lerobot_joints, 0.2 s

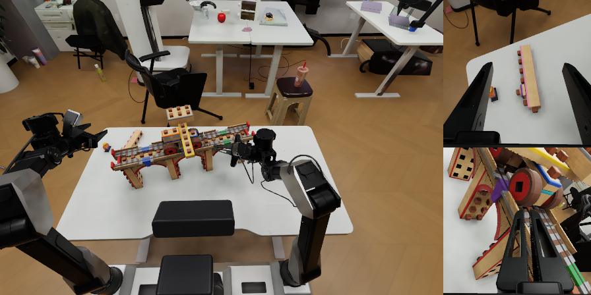R joints 19 111 -56 -46 54 -41, 375 -61 227, 28 96 -5, 80 -20 56, 5. L joints 19 102 -78 4 -29 27, 456 389 258, 90 -24 -37, -33 -93 -19, 64. Camera -86 -54 804, 62 -4 -78, -4 -100 1
{"right_j1.pos": 18.8, "right_j2.pos": 111.2, "right_j3.pos": -55.8, "right_j4.pos": -46.5, "right_j5.pos": 53.7, "right_j6.pos": -41.4, "right_grip.pos": 5, "left_j1.pos": 18.9, "left_j2.pos": 102.1, "left_j3.pos": -77.6, "left_j4.pos": 3.5, "left_j5.pos": -29.3, "left_j6.pos": 26.6, "left_grip.pos": 68}

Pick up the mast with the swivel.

{"right_j1.pos": 18.8, "right_j2.pos": 111.2, "right_j3.pos": -55.8, "right_j4.pos": -46.5, "right_j5.pos": 53.7, "right_j6.pos": -41.4, "right_grip.pos": 5, "left_j1.pos": 18.9, "left_j2.pos": 105.0, "left_j3.pos": -74.7, "left_j4.pos": 1.7, "left_j5.pos": -27.9, "left_j6.pos": 26.1, "left_grip.pos": 69}
